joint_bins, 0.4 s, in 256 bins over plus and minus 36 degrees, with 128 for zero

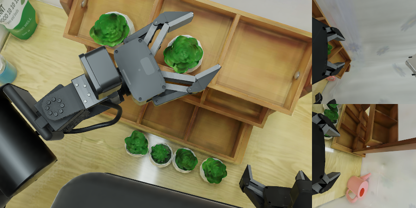R joints 57 -8 -3 -141 -6 29 5, 256 -224 146, 79 14 -59, 15 -99 -3, 107. L joints 9 23 -18 -159 14 46 -14, 355 3 467, 67 -74 1, -74 -66 -15, 74. Camera 154 16 906, 22 6 -97, 26 -97 0

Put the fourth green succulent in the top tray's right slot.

128 128 128 128 128 128 128 255 195 101 150 136 131 49 51 179
